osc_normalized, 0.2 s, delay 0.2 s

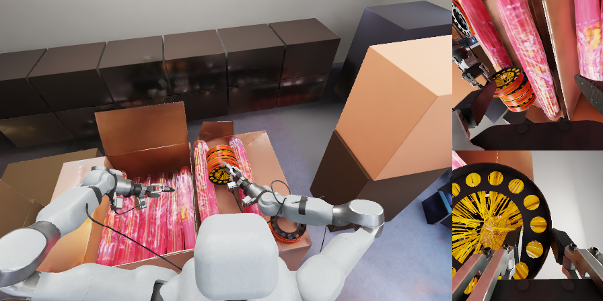R 576 29 940, 79 62 -1, 1 0 100, 36. L 418 283 955, 30 -64 -71, 15 77 -62, 100. Camera -117 3 1839, 66 1 -75, -2 -100 -3

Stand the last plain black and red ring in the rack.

[0.036, 0.005, -0.082, 0.000, 0.000, 0.000, 1.00, 0.000, 0.000, 0.000, 0.000, 0.000, 0.000, -1.00]
